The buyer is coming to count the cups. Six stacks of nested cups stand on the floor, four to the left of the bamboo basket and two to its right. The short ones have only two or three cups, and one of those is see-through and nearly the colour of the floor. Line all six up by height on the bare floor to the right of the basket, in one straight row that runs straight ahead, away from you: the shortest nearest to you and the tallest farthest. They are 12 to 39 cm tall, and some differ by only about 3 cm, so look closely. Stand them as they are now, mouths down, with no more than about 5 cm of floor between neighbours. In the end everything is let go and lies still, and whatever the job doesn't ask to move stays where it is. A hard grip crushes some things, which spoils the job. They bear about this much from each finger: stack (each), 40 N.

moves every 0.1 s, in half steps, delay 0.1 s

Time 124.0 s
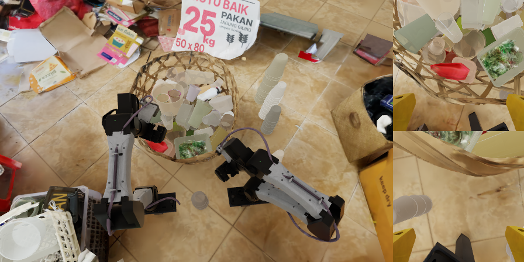C562 R528720325471591528571501570093 L453688352518589541593498463093

R437534431508484506500 L500478521508504498500
R431560425507488504500 L500478521508502498500
R428580423506492501500 L500478521508500498500
R437588426507496499500 L500484513505500498500
R451584435509500500500 L501492507
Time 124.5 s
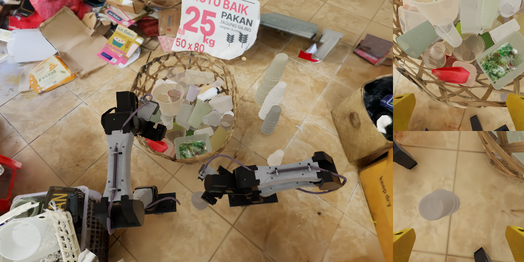C562 R510730305459589521550503587093 L453686354520588543592499461093

R468560458509506500500 L500496504
R482542479509508500500
R493520496508510502500
R497508505506508501500
R502504508506508501500
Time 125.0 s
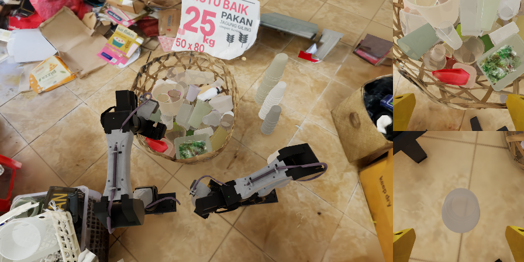C562 R503741296459589521547501588093 L453686355520588544592499461093

R501502507506506501500
R501502507506506501500
R501502507504504500500
R500500504
R500500504
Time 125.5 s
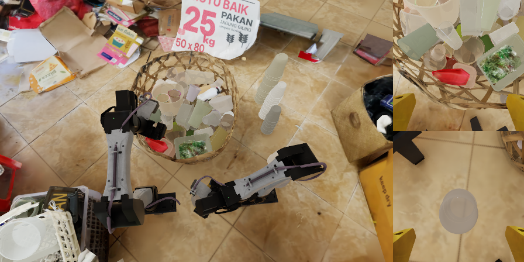C562 R504741297459588523549500587093 L453686355520588544592499461093

hold
hold
hold
hold
R498508499
R496514500
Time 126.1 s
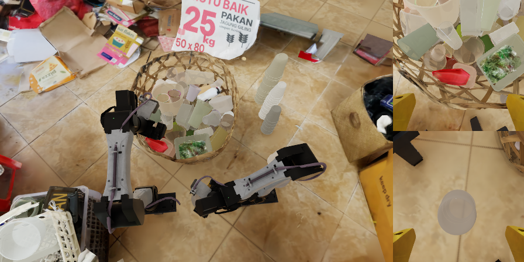C562 R503741297459588524550500587093 L453686355520588544592499461093

R495530502501500498495
R493542505501500498495
R494554508502500496491
R495558509503500495494
R497550510504498493500
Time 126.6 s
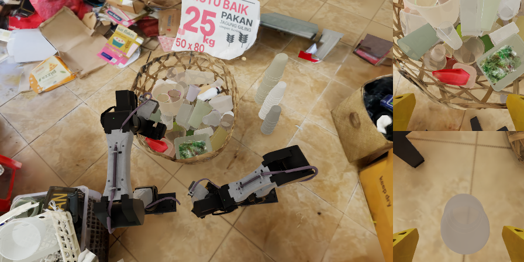C562 R500749297457587524551502586085 L453686355520588544592499461093

R498540508502498492500
R499526506501496494500
R500520504
R501514503
R502510501
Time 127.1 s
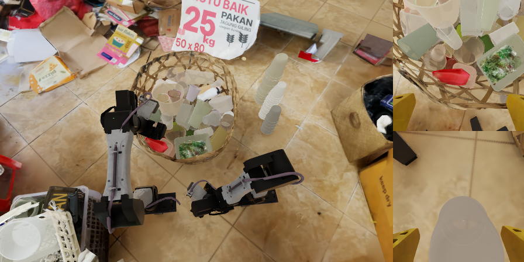C562 R499755298458587525551499586084 L453686355520588544592499461093

R501506498499496497495
R501504498498498499495
R501504498499498497490
R503504499499498497490
R501502498499498497490
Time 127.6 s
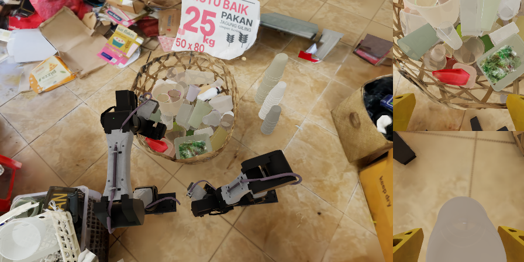C562 R499756298459587526551499586074 L453686355520588544592499461093

R501502498498498499490
R501500498498498499490
R501500498498498499490
R500500500498498499490
R500500500498500499490
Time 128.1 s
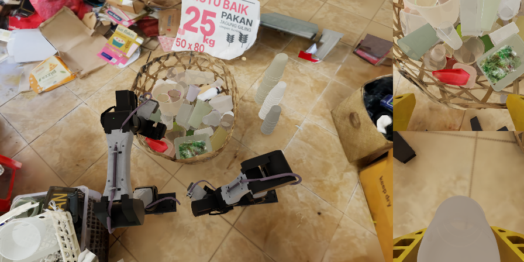C562 R499757298459588525550499587056 L453686355520588544592499461093

R500500500500500500490
R498500499500500500490
R498500499500500500495
R498500499500500500495
R498488499500500500495
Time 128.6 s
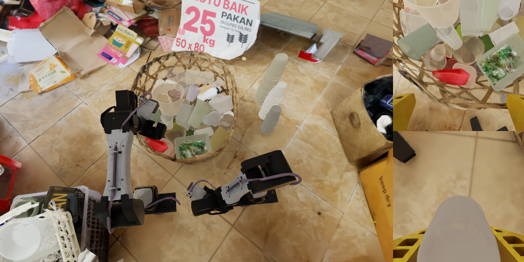C562 R499757298459588525550499587052 L453686355520588544592499461093

R498474499500500500505
R496432500
R483394498498498508500
R465346497496496516500
R463320501495494518500
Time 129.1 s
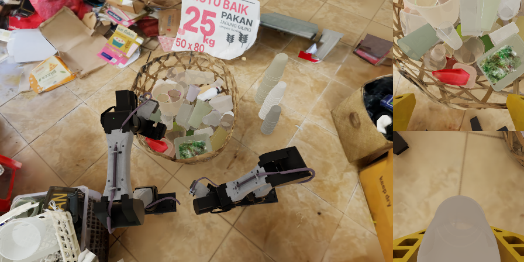C562 R504748300466590526549494587052 L453686355520588544592499461093

R470320505495494518500
R476330507496492516500
R484372505498492512500
R485406503499492511500
R489446499498494508500
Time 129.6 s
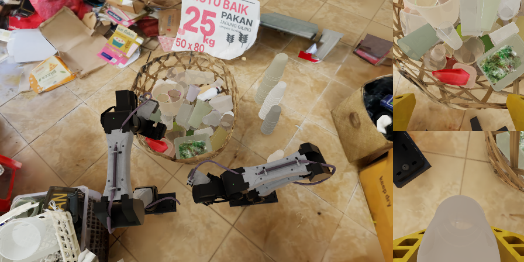C562 R503717301461589523547497588052 L453686355520588544592499461093

R489466499499498506500
R492476498499498506500
R491478500499500506500
R491478500499500506500
R491478500499500506500
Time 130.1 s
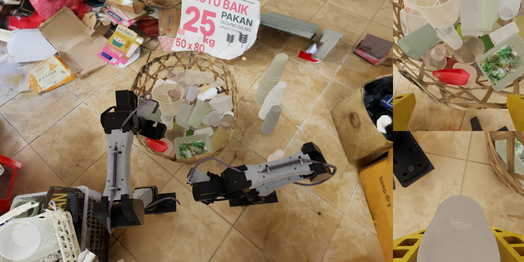C562 R502715301460589522545498589052 L453686355520588544592499461093

R491482500499500506500
R496488500
R497494501
hold
hold
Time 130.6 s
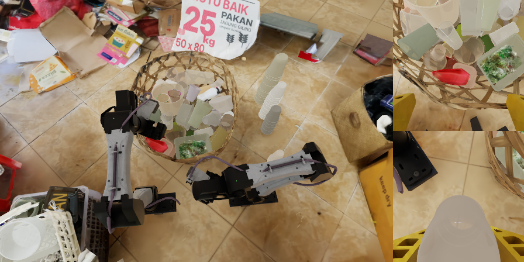C562 R501712301458588522545499589052 L453686355520588544592499461093

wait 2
R502486501
R505470503
R507428508501498503500
R510396512501494503500
R510360519499494506500
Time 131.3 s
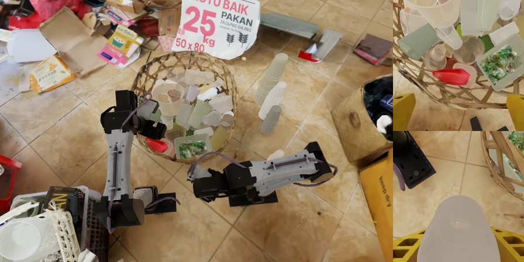C562 R503705303460589522545498589052 L453686355520588544592499461093

R514346521499492506500
R514350533500496504500
R512360541501498503500
R508404566501506498500
R505442584499512497500
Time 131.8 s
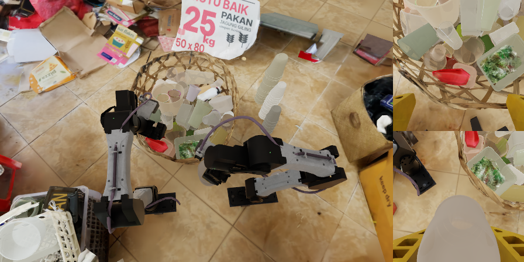C562 R509671311456586524548501588052 L453686355520588544592499461093

R531480607499530493500
R554498621497542494500
R585508617497554494500
R600508610497560496500
R620508589496564498500
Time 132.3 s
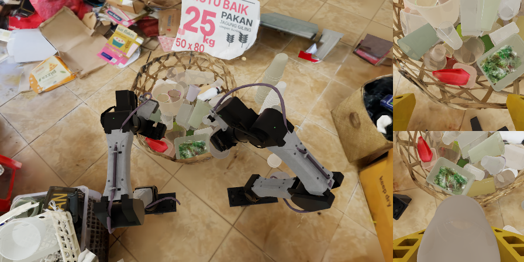C562 R522666338470587538578499563052 L453686355520588544592499461093

R632508575497568501500
R636516556497566501500
R632526541497562501500
R611566543497552501500
R593602551495546502500
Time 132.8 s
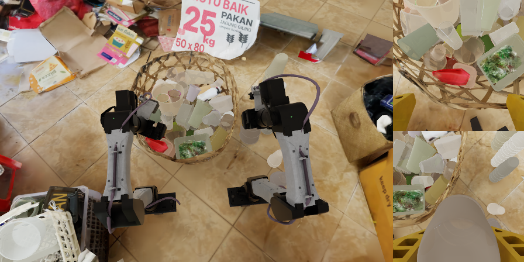C562 R553666353495586550599499512052 L453686355520588544592499461093

R575636555489538503500
R567652558489536503500
R560662557489532503500
R560668554488534505500
R561674548486534504500
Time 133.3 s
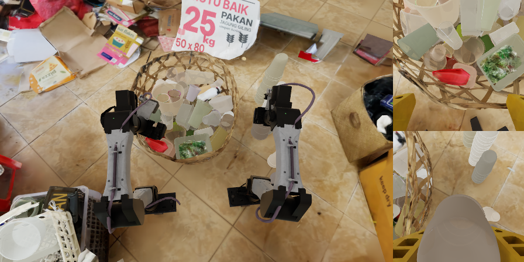C562 R569691368509585552599499484052 L453686355520588544592499461093

R562674542486536504500
R564676534486538504500
R565678527486538504500
R571678511486540504500
R578676498486542504500
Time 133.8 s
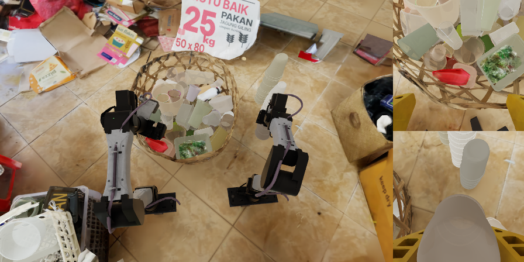C562 R584722383519585549593500464052 L453686355520588544592499461093

R584656479488540505500
R586638466488538505500
R566604469488530505500
R543580480489522503500
R516550486494512503500
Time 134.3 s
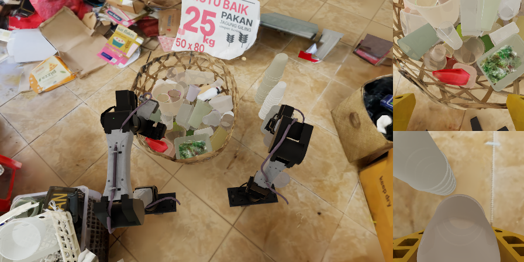C562 R601747383528587540582500443052 L453686355520588544592499461093

R508526493497508501500
R505512496500506500500
R502512496
R502512496
R501512494
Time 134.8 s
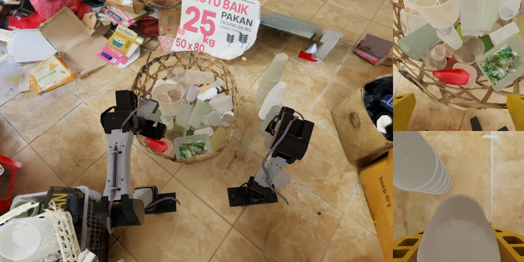C562 R603750383528588539581500442052 L453686355520588544592499461093

R501526494
R501536494
R497540489
R493536483494502503500
R491524482494502503532
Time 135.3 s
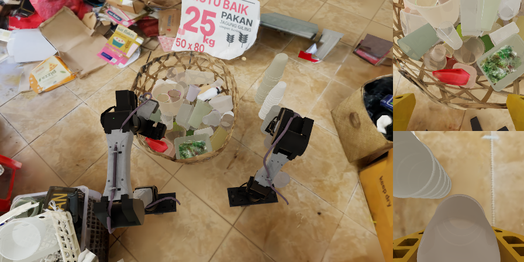C562 R604754384530587540580500440052 L453686355520588544592499461093

R491514482495500502532
R492510485495500502517
R492510485
R492510485
R492510485
R492510485
R492510485
R493508487
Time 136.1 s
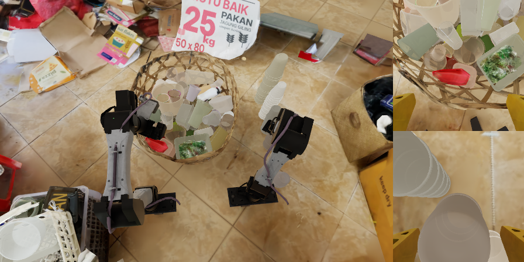C562 R604755383529587539580500440083 L453686355520588544592499461093

R496506491
R497502496
hold
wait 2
R496486500
R491470500
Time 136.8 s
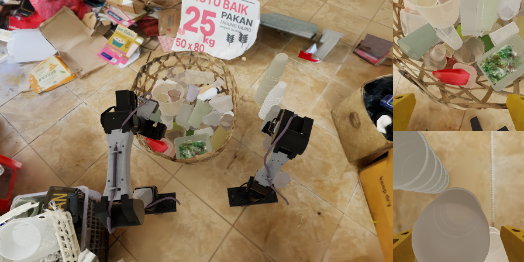C562 R603757382529589537580499440083 L453686355520588544592499461093

R490426502
R494384508509500496500
R501362519515500492512
R511358531518500491512
R514384533517500493506
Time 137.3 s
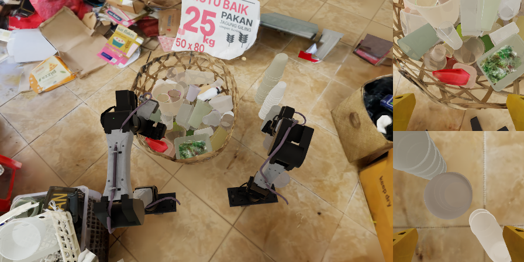C562 R600744376527591531579498439091 L453686355520588544592499461093

R514406530514498494500
R511438526512498495500
R509456525512498495500
R507464524512498495500
R507466524511498497500
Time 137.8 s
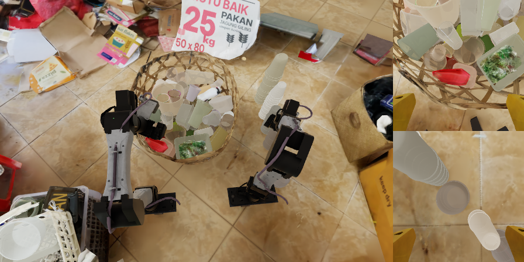C562 R601734377527590533579498439093 L453686355520588544592499461093

R507466524511498497500
R507464524512498495500
R505470521511498497500
R502480513505498498500
R500492509
R500498504
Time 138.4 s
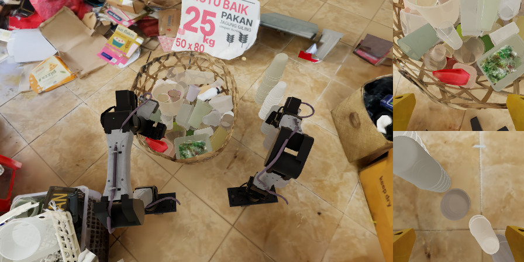C562 R602730380529588537579499439093 L453686355520588544592499461093

hold
R498504499
R498504499
R498504499
hold
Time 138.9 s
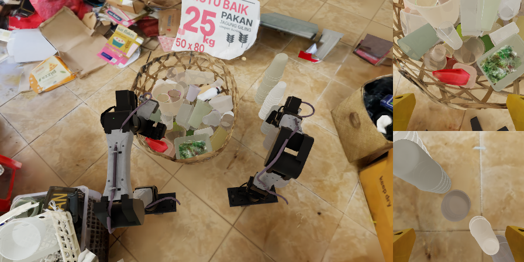C562 R602730380529588537579499439093 L453686355520588544592499461093

hold
hold
hold
hold
hold
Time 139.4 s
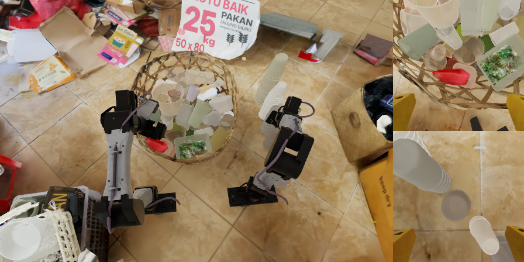C562 R602730380529588537579499439093 L453686355520588544592499461093

hold
hold
hold
hold
hold
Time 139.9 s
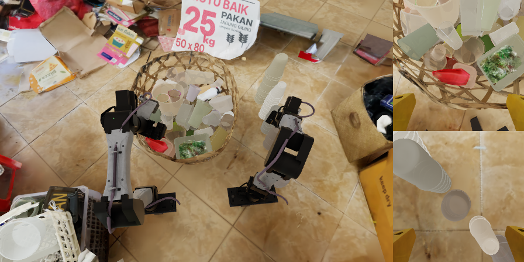C562 R602730380529588537579499439093 L453686355520588544592499461093

done
